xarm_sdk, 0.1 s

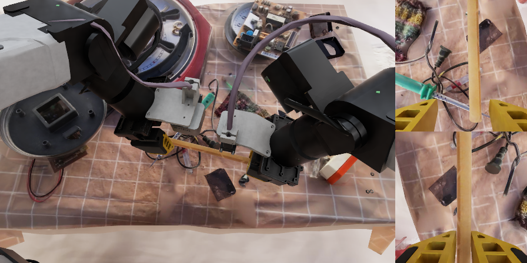R 216 -78 107, 8 35 -93, 98 -22 0, 11. L 260 64 123, -8 -47 -88, -97 22 -3, 44. Camera 54 3 556, 43 4 -90, 5 -100 -2
right.set_servo_cartesian([216.1, -77.9, 107.5, -179.7, -21.2, 77.2])
right.set_gripper_position(98)
left.set_servo_cartesian([259.6, 64.4, 123.1, -177.8, -28.6, -103.9])
left.set_gripper_position(398)

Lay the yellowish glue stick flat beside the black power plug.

right.set_servo_cartesian([216.1, -77.9, 107.5, -179.6, -21.2, 77.2])
right.set_gripper_position(51)
left.set_servo_cartesian([250.6, 65.8, 106.5, -180.5, -27.7, -102.1])
left.set_gripper_position(393)
